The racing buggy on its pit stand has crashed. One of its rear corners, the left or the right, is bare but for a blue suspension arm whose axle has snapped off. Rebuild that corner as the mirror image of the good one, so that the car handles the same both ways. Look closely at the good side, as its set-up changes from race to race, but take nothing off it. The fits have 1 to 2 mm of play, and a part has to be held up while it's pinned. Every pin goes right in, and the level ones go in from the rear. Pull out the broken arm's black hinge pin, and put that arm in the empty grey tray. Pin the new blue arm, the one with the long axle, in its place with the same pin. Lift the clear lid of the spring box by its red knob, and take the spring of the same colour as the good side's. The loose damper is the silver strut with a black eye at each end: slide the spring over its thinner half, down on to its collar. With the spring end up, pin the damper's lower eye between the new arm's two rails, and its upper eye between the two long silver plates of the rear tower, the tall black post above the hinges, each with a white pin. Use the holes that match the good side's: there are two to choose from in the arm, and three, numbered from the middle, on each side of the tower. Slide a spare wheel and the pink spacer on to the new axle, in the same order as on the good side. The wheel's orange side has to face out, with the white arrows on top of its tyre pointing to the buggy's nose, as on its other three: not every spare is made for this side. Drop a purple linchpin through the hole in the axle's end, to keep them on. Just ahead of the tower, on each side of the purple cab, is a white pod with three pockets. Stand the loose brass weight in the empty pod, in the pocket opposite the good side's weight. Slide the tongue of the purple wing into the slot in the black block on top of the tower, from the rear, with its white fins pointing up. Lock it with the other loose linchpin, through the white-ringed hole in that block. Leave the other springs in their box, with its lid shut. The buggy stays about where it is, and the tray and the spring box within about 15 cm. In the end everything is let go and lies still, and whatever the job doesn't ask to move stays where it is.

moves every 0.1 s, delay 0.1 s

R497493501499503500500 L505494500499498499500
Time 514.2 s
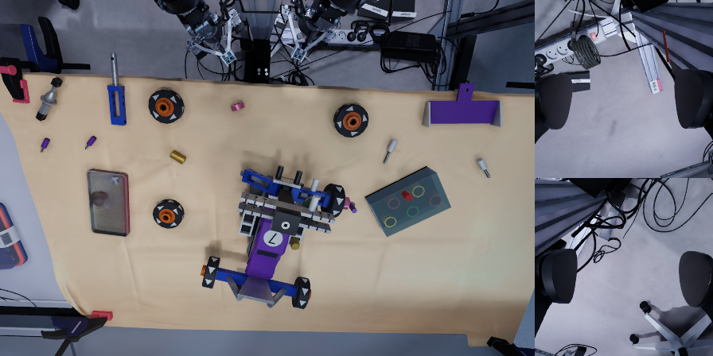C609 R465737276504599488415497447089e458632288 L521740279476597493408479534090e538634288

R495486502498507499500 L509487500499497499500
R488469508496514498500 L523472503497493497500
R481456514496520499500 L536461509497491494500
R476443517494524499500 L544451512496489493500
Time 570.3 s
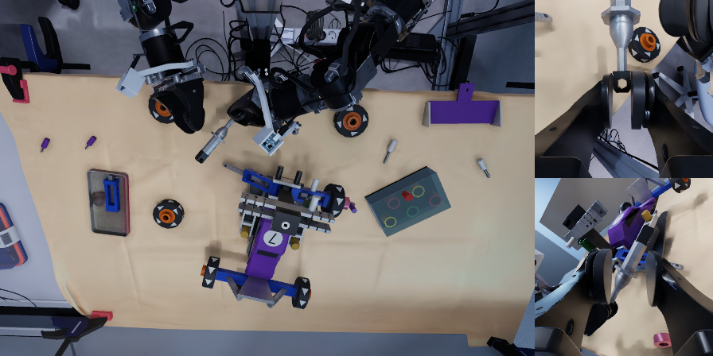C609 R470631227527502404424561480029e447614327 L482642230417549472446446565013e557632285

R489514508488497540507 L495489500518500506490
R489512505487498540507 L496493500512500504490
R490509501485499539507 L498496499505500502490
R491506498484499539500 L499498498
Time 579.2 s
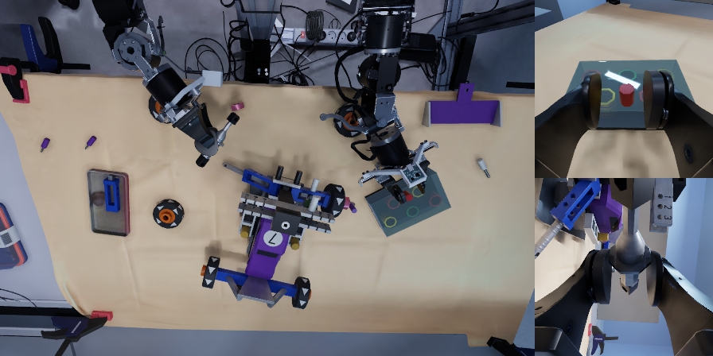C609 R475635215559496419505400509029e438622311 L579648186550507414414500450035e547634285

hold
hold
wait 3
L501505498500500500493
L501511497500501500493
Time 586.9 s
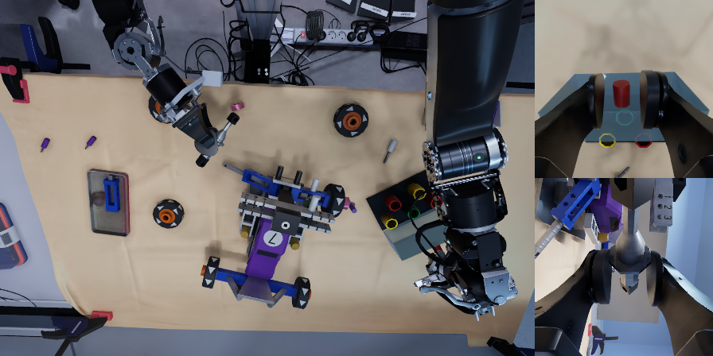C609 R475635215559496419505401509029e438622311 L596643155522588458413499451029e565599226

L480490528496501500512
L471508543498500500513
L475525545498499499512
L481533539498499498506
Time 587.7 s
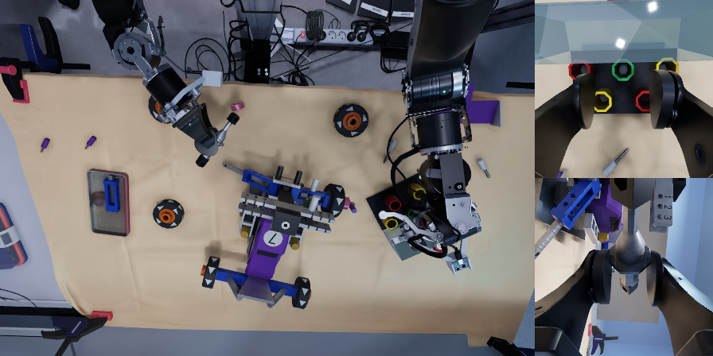C609 R475635215559496419505401509029e438622311 L586651172526583451413499451046e563621247

L502508497
L503501498
L502497498
L501497498
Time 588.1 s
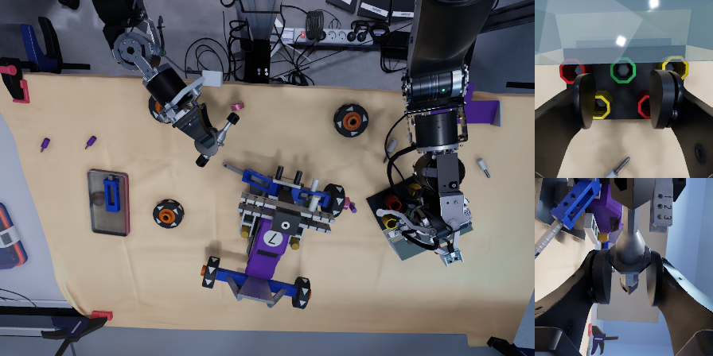C609 R475635215559496419505401509029e438622311 L586656172526584452413499451046e563621247

L501497498
L500498499
hold
hold
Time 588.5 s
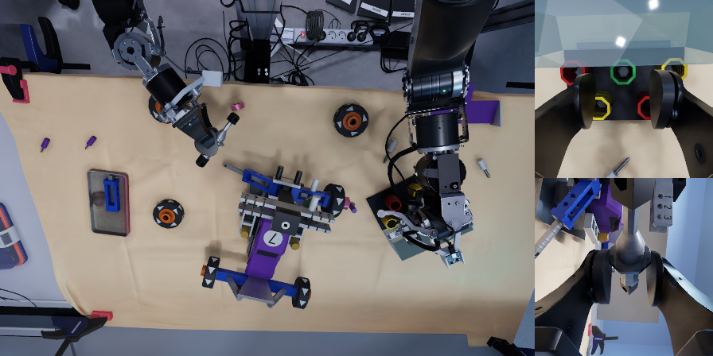C609 R475635215559496419505401509029e438622311 L587655172526583451413499451046e563621247

hold
L502506498500500500492
L503513496500500500492
L503518496500500500495
L502518495
L499516496
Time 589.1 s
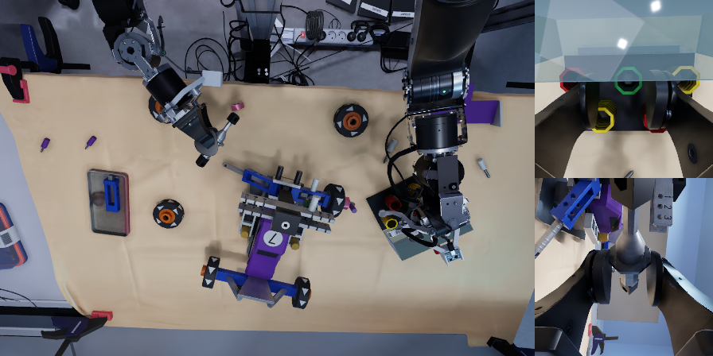C609 R475635215559496419505401509029e438622311 L589660170528583451413500451039e563621247

L498513497
L498507497500500501461
L498502498500500501461
L499501499500500500474
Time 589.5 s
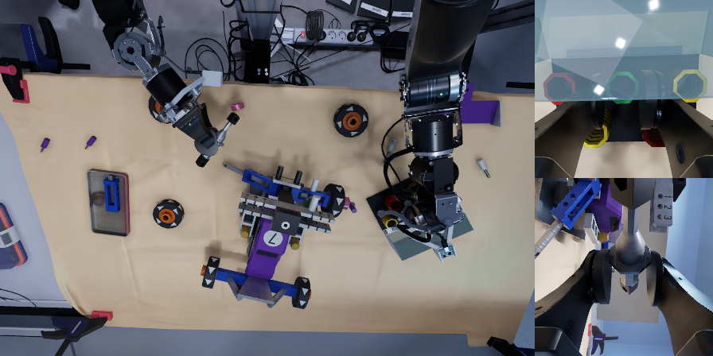C609 R475635215559496419505401509029e438622311 L588664169526583451412499452027e562620246

L500501500500499500474
L500501500500499500474
hold
hold
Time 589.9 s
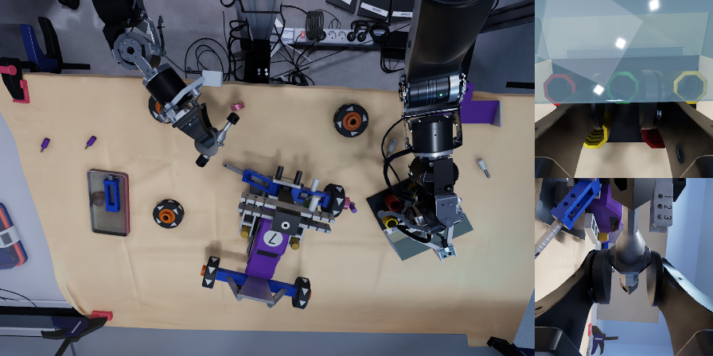C609 R475635215559496419505401509029e438622311 L589664169526583451413499451027e562620245

hold
hold
R499501501503502497490 L499493502
R498502501506504494490 L499485503
R498502502512509486490 L495475508499503499490
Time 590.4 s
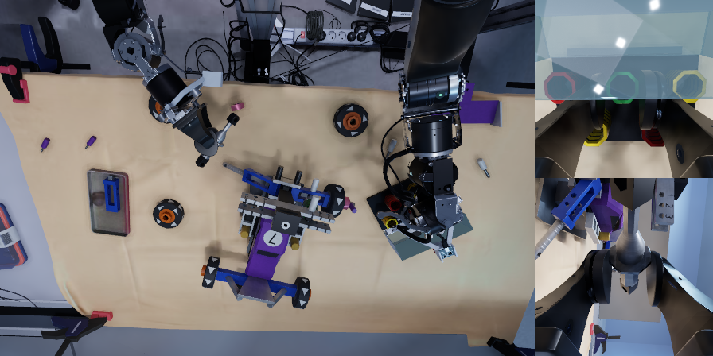C609 R475635215557496418503400506029e439622311 L588663169526583451413499451027e562621246

R498504503518513480490 L491470515499506499490
R500505505522516476490 L484464527498511499490
R499505505524517473490e523497517 L478459536498514500490
R500504505523518472490e522496515 L472456539496520501490
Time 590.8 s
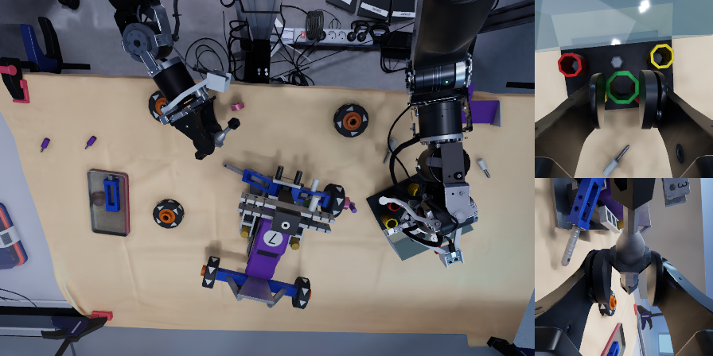C609 R474638216541505409474405482029e446621316 L582649176520582447408497460027e566622252

R501504505523517474490 L470454538494523501490
R504503505520513477490 L466455536490528503490e536491535
R502501504515512481490 L462457534488533504490e539485536
R499501502510509487490e502499502 L465465532486535502490
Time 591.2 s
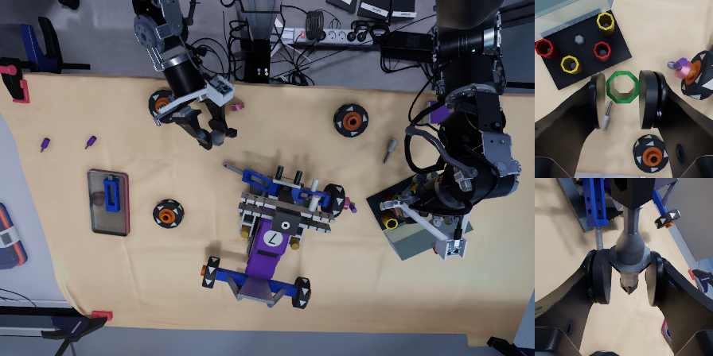C609 R474641219525523406439428466029e454621320 L565632189492576435401486497027e574622263

R500500502506506491490e490499500 L464470528484536503490
R502500502503500497490 L459480525484536505490e519489533
R502499501 L456485523484536506490e516489528
L455492524484536504490
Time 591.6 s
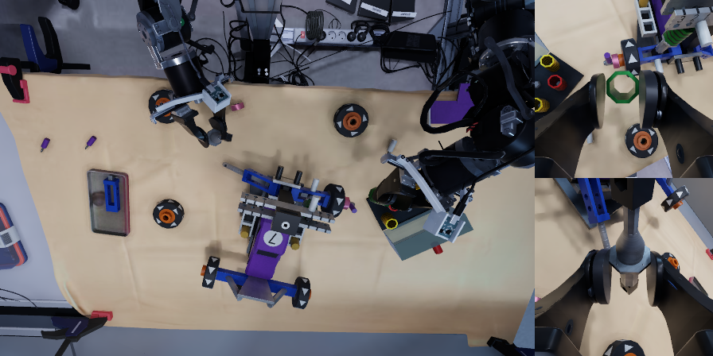C609 R474641220521528406430438466029e454620320 L548619198452557433415486550027e582619274

R502499500e487499498 L452494522483536503490
R502499500e485499497 L448497522482536503490
R502499500 L443498522482536503490
L439499524482535501490e488508483
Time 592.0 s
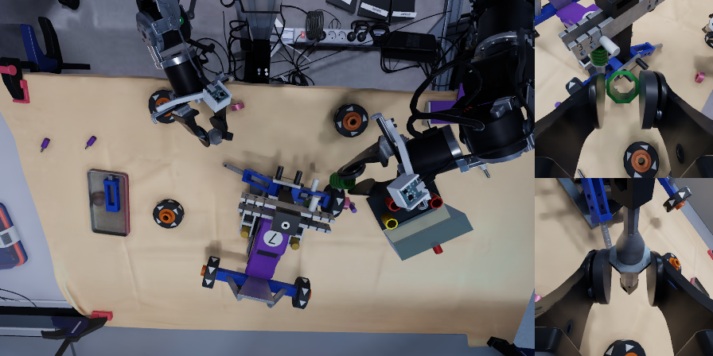C609 R474641220521529407430438465029e451620320 L527616207420540455452502588027e582619277

L436498525481534499490e503495474
Re488499497 L436499528482532496490
Re487499497 L441500530483530493490
L449497526486525495490e495492459
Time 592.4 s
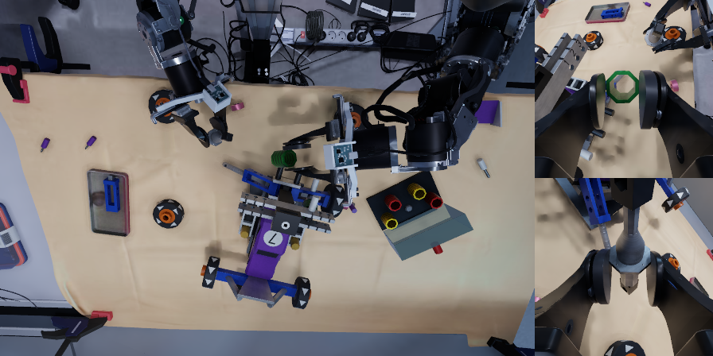C609 R474641220521528406430438465029e450620319 L502617218408535486494524597027e580620268

L456496522489520496490e488495462
L471497514492513496490
L480495510494508498490
L491497504497504499490
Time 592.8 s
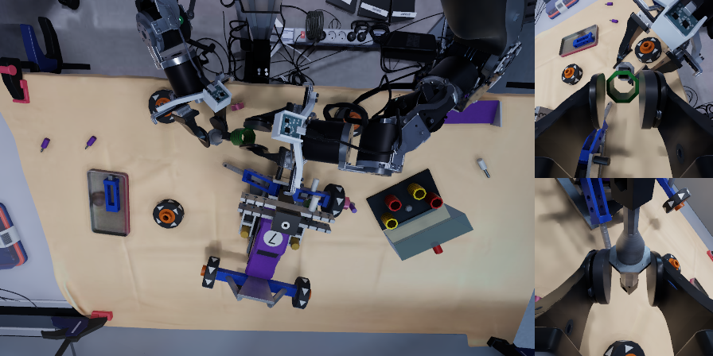C609 R474641220522528407430438465029e448620319 L487617226408539504519535592027e576618256

L496498503e503495494
Le505494496
hold
hold
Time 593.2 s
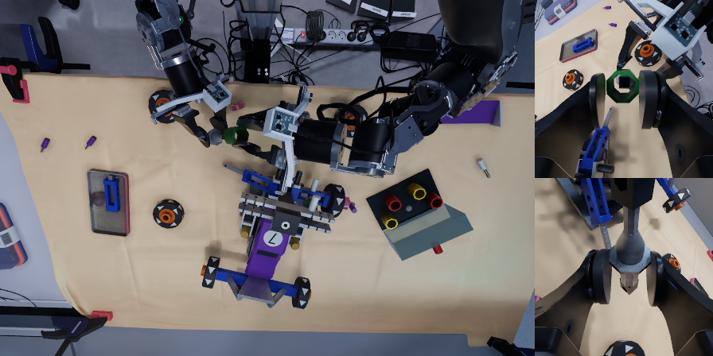C609 R474641220521528407430438465029e448620319 L485616227408540505521537591027e575618254

hold
hold
hold
hold
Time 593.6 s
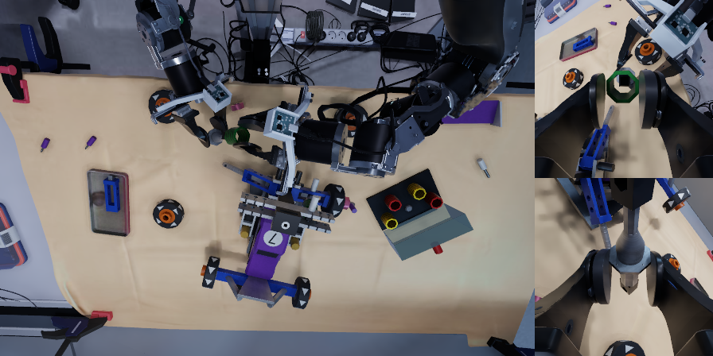C609 R474641220521528407430438465029e448620319 L486617227409540505521537590027e576617254

hold
L498502500
L496505500501500500490
L494507500
L493506500e504493493
L494506501e508490491
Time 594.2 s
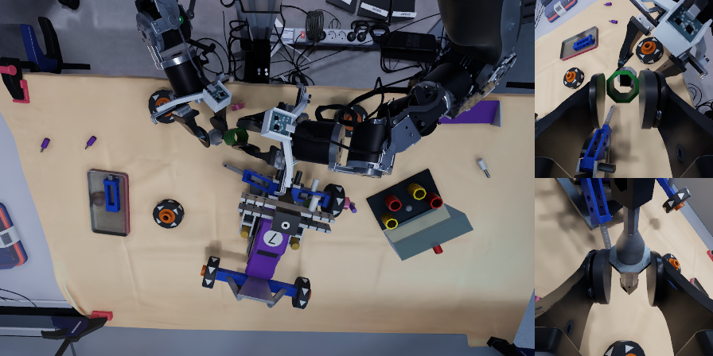C609 R474641220521528407430438465029e448620319 L484618226408540504521537590027e575618253

L498506500
L499503500
L500501500
hold
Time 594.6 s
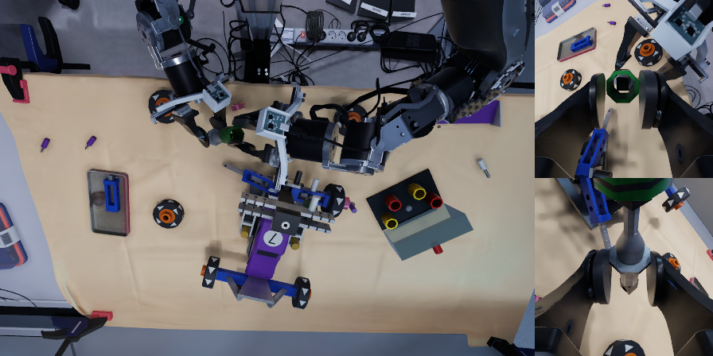C609 R474641220521529406430438465029e448620319 L483619227408540505521537591027e577616252

hold
L497505498
L494509497500501501490
L491513497
L490515496500501501490e498498494
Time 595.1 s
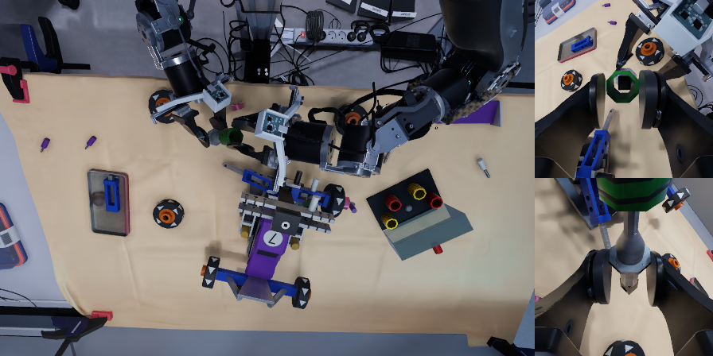C609 R474641220521528406430438465029e448620319 L482621225408540506522538590027e576616251

L490515496e500494490
L492515496
L493511497
L492510498
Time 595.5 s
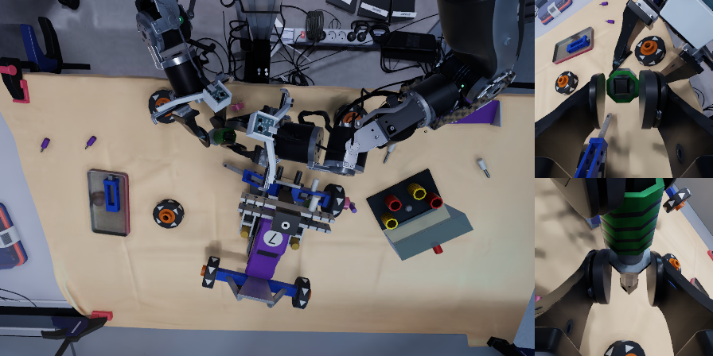C609 R474641220522529407430438465029e448620319 L479627224408539507523538590027e575616250

L495506499500500500514e501494492
L498503499500500500512e504492492
L501500499499501499509
L502500497
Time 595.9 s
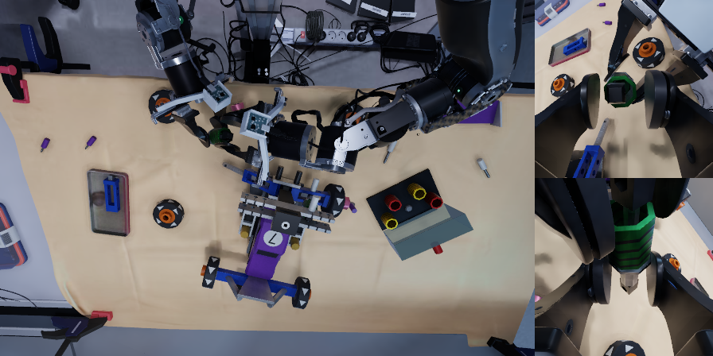C609 R474641220521529407430438465029e448620319 L476629225408538508523538590037e574615248

L501501498
hold
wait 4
L507495500
L513489500500499500500
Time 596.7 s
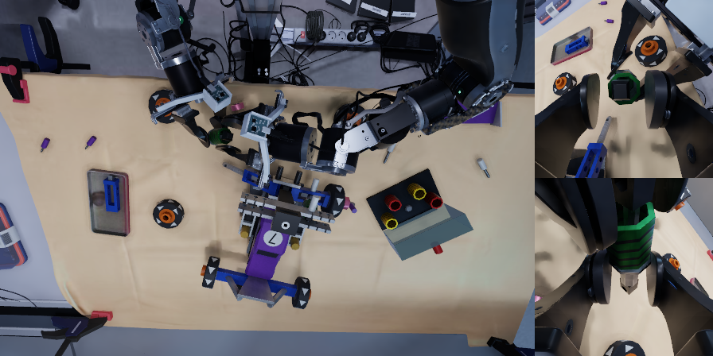C609 R474641220521529407430438465029e448620319 L477629224408539507523538590038e575614248

L524482500
L531478501e533469501
L527484500e530469500
L521490498
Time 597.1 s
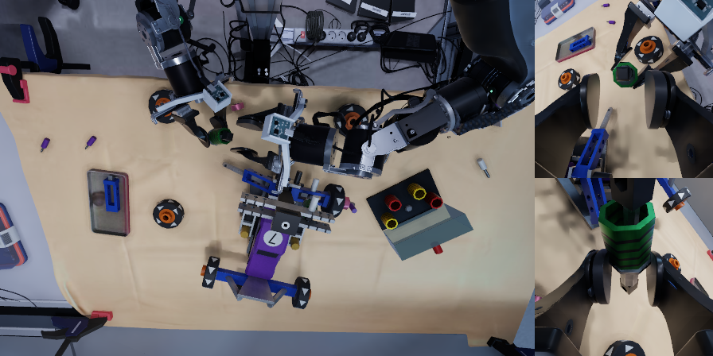C609 R474641220521529407430438465029e448620319 L484623225408538507522537590038e581609248

L510494499
L503496501
L500498501
L499498501
